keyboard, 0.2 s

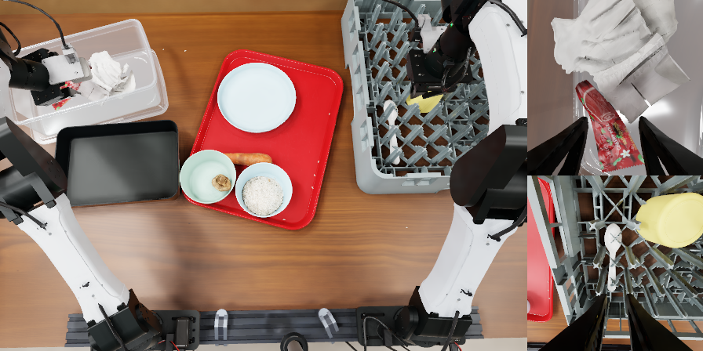R 307 629 371, 0 100 -2, 100 0 1, 22. L -436 726 452, 21 89 40, 30 33 -89, 52. Camera 789, 0 95 30, 100 0 0

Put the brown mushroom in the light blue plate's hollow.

L> a2 r18 w4 i2 j1
